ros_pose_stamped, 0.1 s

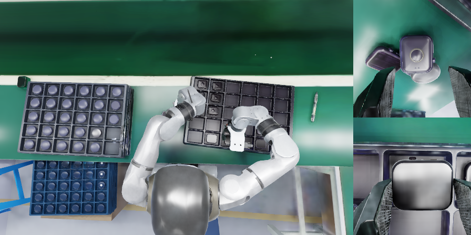R 158 -192 54, -45 4 -89, 8 100 0, 47. L 250 25 68, -28 22 -94, -86 -50 14, 42. Camera 141 -2 838, 13 5 -99, 2 -100 -4
right_pose: {position: {x: 0.1579, y: -0.1916, z: 0.0540}, orientation: {x: -0.038, y: -0.973, z: -0.011, w: 0.229}}
right_gripper: {position: 0.0467}
left_pose: {position: {x: 0.2502, y: 0.0251, z: 0.0682}, orientation: {x: -0.847, y: 0.500, z: 0.178, w: 0.025}}
left_gripper: {position: 0.0424}

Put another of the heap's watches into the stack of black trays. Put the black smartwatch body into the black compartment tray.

right_pose: {position: {x: 0.1580, y: -0.1953, z: 0.0535}, orientation: {x: -0.050, y: -0.972, z: -0.010, w: 0.229}}
right_gripper: {position: 0.0361}
left_pose: {position: {x: 0.2549, y: 0.0277, z: 0.0713}, orientation: {x: -0.849, y: 0.499, z: 0.171, w: 0.038}}
